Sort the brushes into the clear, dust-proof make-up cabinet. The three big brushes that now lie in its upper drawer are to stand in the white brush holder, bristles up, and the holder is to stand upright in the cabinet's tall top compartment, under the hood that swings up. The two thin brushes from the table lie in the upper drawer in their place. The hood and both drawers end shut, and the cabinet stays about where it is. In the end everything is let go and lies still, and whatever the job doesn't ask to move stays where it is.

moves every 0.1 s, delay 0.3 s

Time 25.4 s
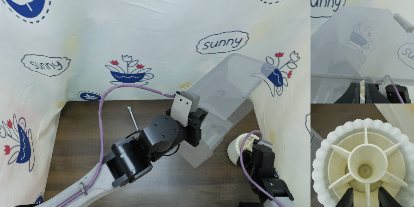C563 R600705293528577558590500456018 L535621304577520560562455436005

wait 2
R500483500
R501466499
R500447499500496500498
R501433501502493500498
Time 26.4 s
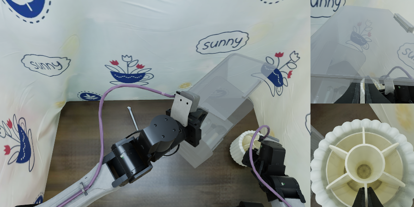C563 R601692293526578557591500459002 L535621304577520560562455436005

R478447489499467500498
R474454487500466500498
R468465485500465501498
R464471483501465501498
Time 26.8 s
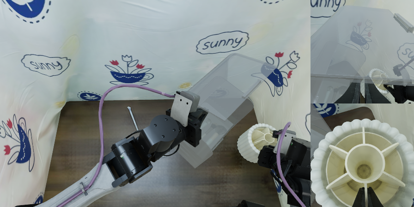C563 R600671291515577562597500477002 L535621304577520560562455436005

R467478485502470501498
R473481488504476501498
R479484492504482501498
R483485494505485501498
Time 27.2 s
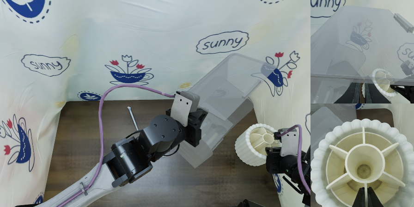C563 R595662287496579561600500506002 L535621304577520560562455436005

R484483496505487501498
R485483496506488501499
R485483497506489501498
R488485499505492502498
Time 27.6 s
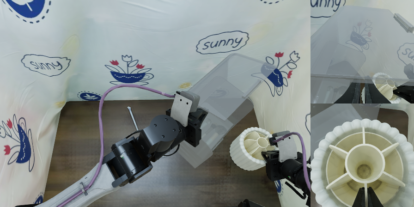C563 R590661283487580559598500522002 L535621304577520560562455436005

R491486500505494502498
R493487501505496502498
R493487502505496502498
R493487502505497502498
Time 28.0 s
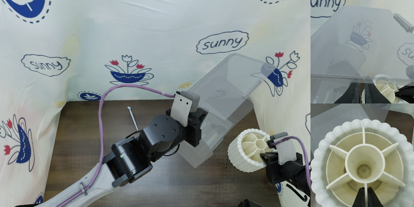C563 R588659282483580558596500529002 L535621304577520560562455436005

R493487503505497502498
R494489502505498502498
R496493501503498501499
R497497501
